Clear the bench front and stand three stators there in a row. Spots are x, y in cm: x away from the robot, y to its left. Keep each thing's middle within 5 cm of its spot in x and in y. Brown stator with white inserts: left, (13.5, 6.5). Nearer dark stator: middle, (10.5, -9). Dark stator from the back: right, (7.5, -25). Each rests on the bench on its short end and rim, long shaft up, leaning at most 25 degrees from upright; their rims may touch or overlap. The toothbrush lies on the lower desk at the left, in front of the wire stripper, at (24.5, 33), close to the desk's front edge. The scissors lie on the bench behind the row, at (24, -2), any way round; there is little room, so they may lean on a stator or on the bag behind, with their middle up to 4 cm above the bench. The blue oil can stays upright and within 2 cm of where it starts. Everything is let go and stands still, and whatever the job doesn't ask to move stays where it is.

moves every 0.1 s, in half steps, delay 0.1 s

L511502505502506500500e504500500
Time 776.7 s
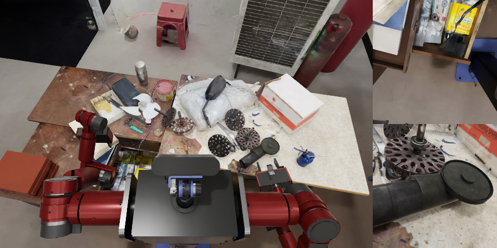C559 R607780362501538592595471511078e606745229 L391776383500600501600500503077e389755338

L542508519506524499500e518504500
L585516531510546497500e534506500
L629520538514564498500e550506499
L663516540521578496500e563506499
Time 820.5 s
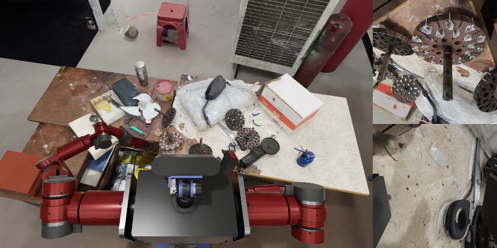C559 R555804383493560579542429557055e626761316 L451778390565575512439542567077e352735340

R565512553474536517500e503494510
R562512545472538521500e503494512
R552510536473536525500e501494510
R543508527473534529500e503496508
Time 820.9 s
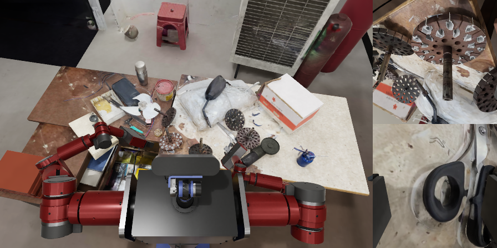C559 R569808393504576565566450555055e627759319 L451778390565575512439542567077e352735340

R532506520472532531500e501496508
R519500514474528531500e499496508
R509494511478524532500e501498508
R503490508481520530500e501498506
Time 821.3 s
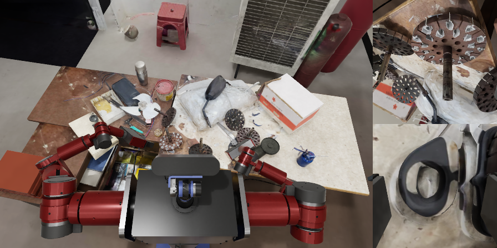C559 R575809397497588547587479545055e627759320 L451778390565575512439542567077e352735340

R500490504485516525500e500498504
R496492504490512517500e500500504
R498496502493506511500e498500504
Re500500500
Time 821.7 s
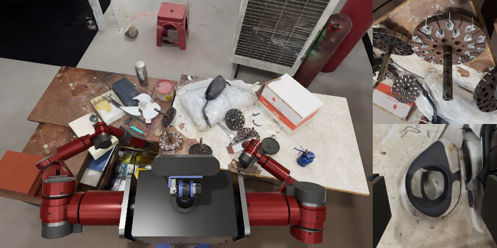C559 R574807398486591538593498537055e627758321 L451778390565575512439542567077e352735340

hold
hold
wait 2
R498508504
R495516506
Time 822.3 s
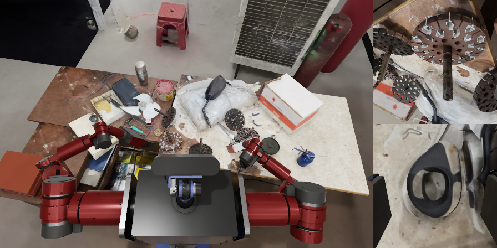C559 R574807398485591538593500536055e627758321 L451778390565575512439542567077e352735340

R495518506
R497520506
R497520506e507490509
R495520506e509488511
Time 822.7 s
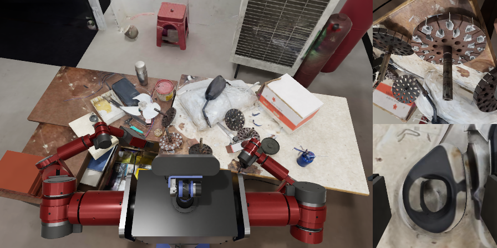C559 R573811399485591538593500536055e626758322 L451778390565575512439542567077e352735340

R501518510
R499518508
R498514504
R498510502
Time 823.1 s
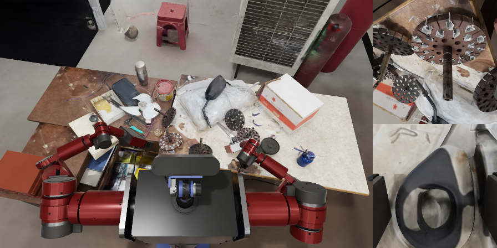C559 R573815401485591538593500536055e627757323 L451778390565575512439542567077e352735340

R498506502
R500504500e509490507
R500502500500500500460e511490507
R504500502500500498460
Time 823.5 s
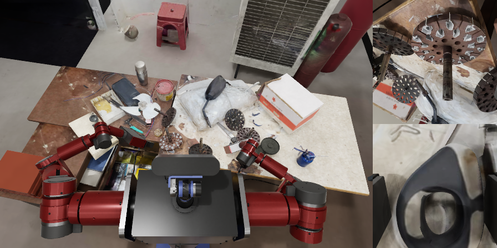C559 R572817401485591537593500536051e627757324 L451778390565575512439542567077e352735340

R500500500500500500460
R500500500500500500460
R500500500500500500460
R502498496
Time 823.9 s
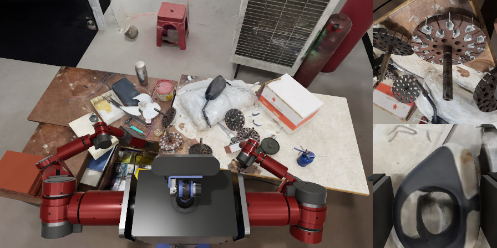C559 R573817401485592538593500536048e628756324 L451778390565575512439542567077e352735340

R505498494
R509500491
R511498489500500498490
R507498489500502498490
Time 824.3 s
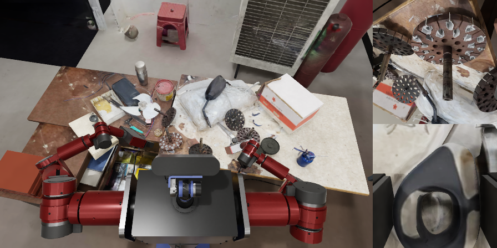C559 R574816400485591538593500537048e629756323 L451778390565575512439542567077e352735340

R501500488500504500490
R493502489500508500490
R485500490500512500490
R477500489500512500490
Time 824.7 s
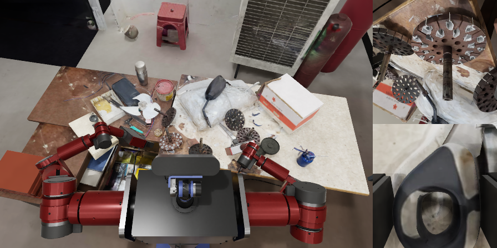C559 R574816398488592539595499532048e628757321 L451778390565575512439542567077e352735340

R475500491500514500490
R475500493500512500490
R475502493500510500490
R484502496500508502490
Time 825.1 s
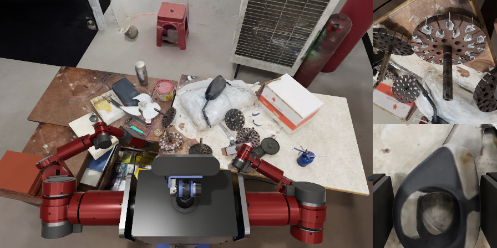C559 R569816396493591540598498522048e623759322 L451778390565575512439542567077e352735340

R486500497500506502490
R484500496500508500490
R482500496500508500490
R484500496500508500490
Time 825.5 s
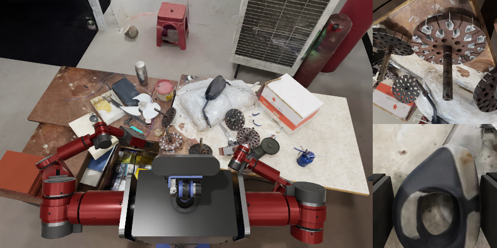C559 R566816395495591540599499516048e620760322 L451778390565575512439542567077e352735340

R486500498500508500490
R488500499
R488500499500504500490
R492500499
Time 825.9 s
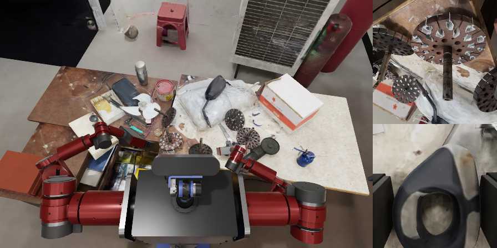C559 R564816395497591540599499511048e616761322 L451778390565575512439542567077e352735340

R492500499500504500490
R494500499
R492500499500504500490
R492500499
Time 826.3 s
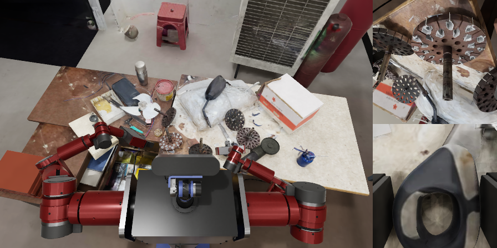C559 R562816395498591540600499508048e614761323 L451778390565575512439542567077e352735340

R492500499500504502490
R494500501
R494500501
R496498500500502500490
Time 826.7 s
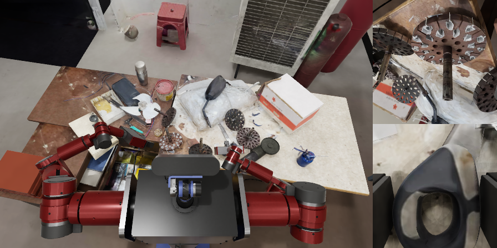C559 R561816395498592540600499506048e613762323 L451778390565575512439542567077e352735340

R498500500
R496500500500504500490
R494500499
R492500501
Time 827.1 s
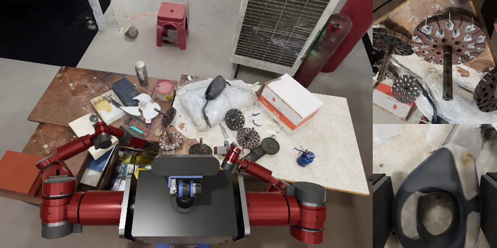C559 R560816395500592540600499503048e612762323 L451778390565575512439542567077e352735340

R496498502500502500490
R496498500500504500490
R494500499
R494500499502502500490
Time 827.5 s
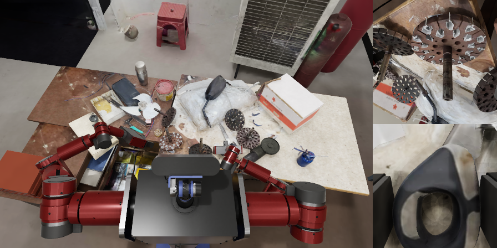C559 R559816395500592540600499502048e610762323 L451778390565575512439542567077e352735340

hold
hold
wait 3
R498490500
R496478500
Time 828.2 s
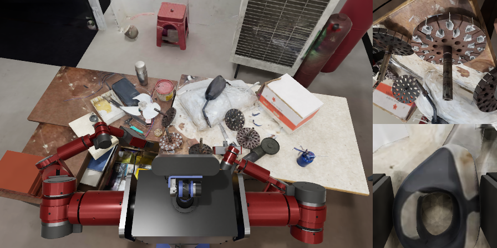C559 R559815394501591541600499501048e610762324 L451778390565575512439542567077e352735340

R496472502500500498490
R496474502
R494474499
R496472500
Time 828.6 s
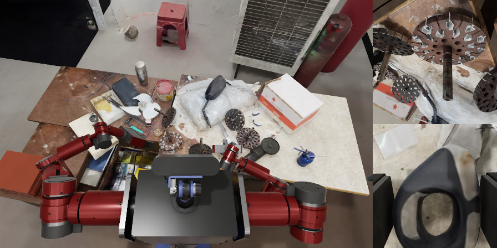C559 R558810394502591541600498501048e609761325 L451778390565575512439542567077e352735340

R496472502500500498490
R496474502
R496486502
R498496500
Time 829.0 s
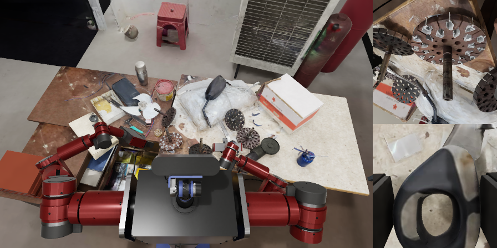C559 R557805394503591541600497501048e607760327 L451778390565575512439542567077e352735340

hold
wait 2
R490488515e493492513
R464456550508496501490e473472543
R434416589518492502490e456448572
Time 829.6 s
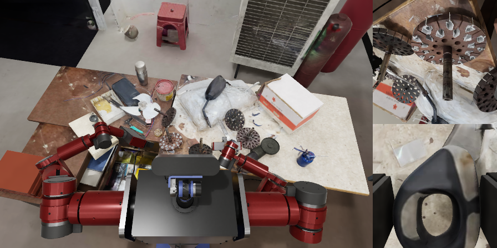C559 R555802397502591542600497501048e605757331 L451778390565575512439542567077e352735340

R418386606522492500490e440426586
R417370602522492498490e437414582
R429380579520492500490e447420563
R457420548514494500490e468448537
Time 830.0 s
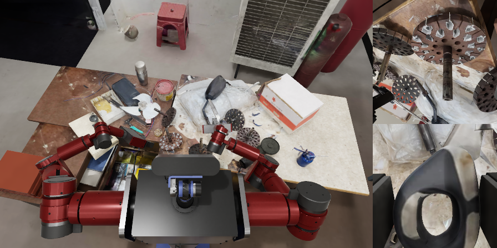C559 R539779417499584554600497506048e595744346 L451778390565575512439542567077e352735340

R484468518e486478515
R496492504
hold
hold
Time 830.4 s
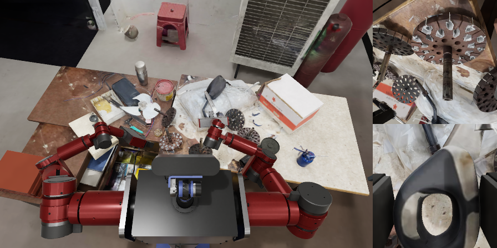C559 R535772421498582558600496508048e591738350 L451778390565575512439542567077e352735340

hold
R490514497496496500490e494498499
R461548488489482495490e482494500
R432584477479468492490e466488502
R423606469475464491490e454482501
R427606470477464493490e448480498
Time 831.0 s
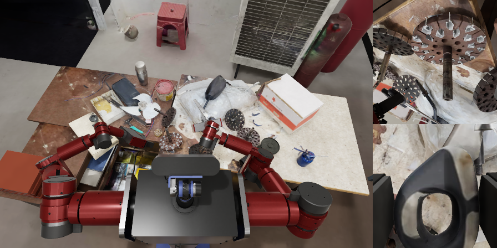C559 R524786417492588546596495526048e586737350 L451778390565575512439542567077e352735340

R438592477482468498490e448480496
R453568491488478501490e454482493
R470544503494486501490e460486494
R481520506500492502490e478492496
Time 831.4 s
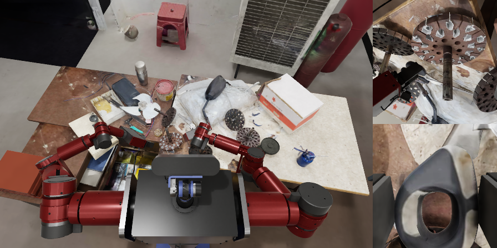C559 R511805414484593532588499547048e576733349 L451778390565575512439542567077e352735340

R494506501e494498499
hold
hold
hold
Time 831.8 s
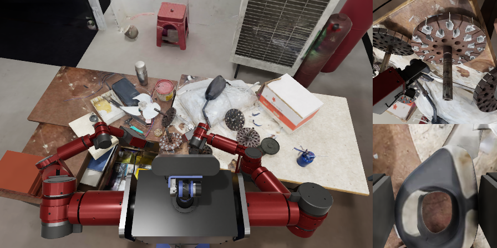C559 R510806414483593532587499549048e573732348 L451778390565575512439542567077e352735340

hold
R498510500
R494518499
R492520495
R492520495
R492522497
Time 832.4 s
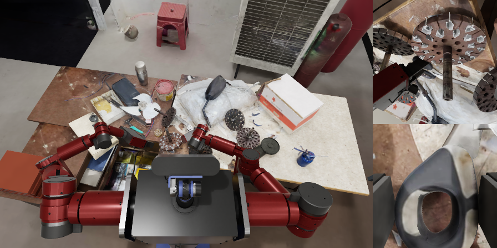C559 R509810414483593532587499549048e570732347 L451778390565575512439542567077e352735340

R492520495
R492514495
R496512498
R498506498500500500514
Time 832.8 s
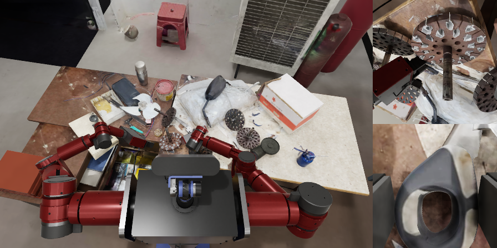C559 R508813414483593532587499549048e566733344 L451778390565575512439542567077e352735340

R498502498500500500510
hold
hold
hold
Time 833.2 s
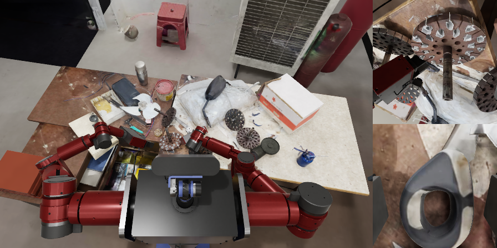C559 R507814413483593532587499549058e566733344 L451778390565575512439542567077e352735340

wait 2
R502490496
R505480494
R506478497
R505478494
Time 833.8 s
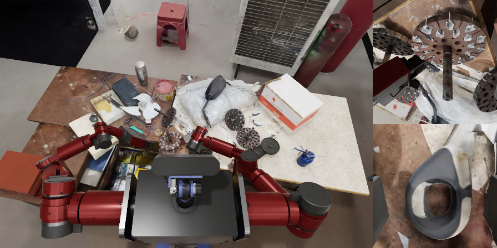C559 R508811412483593532587499549058e570733346 L451778390565575512439542567077e352735340

R507478495500500500505
R507476495500500500505
R505476494500500502517e514512498
R505478494500500502516e511516495
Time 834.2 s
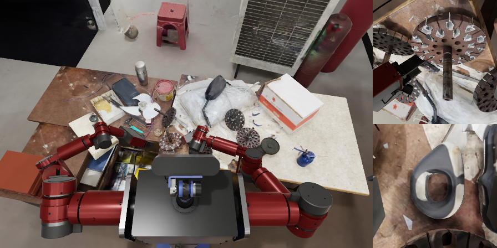C559 R509806411483593532587499549069e575733348 L451778390565575512439542567077e352735340

R499490492
hold
hold
hold
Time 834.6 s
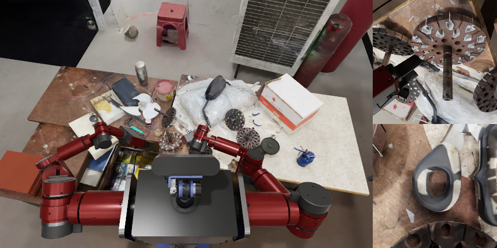C559 R509804410482593532587500549079e576735347 L451778390565575512439542567077e352735340

R504498504500506502500e500500500
R515494514495516506500e508500503
R530488523491528513500e517502506
R544480535490542519500e531504509
R558476542485554525500e539504510
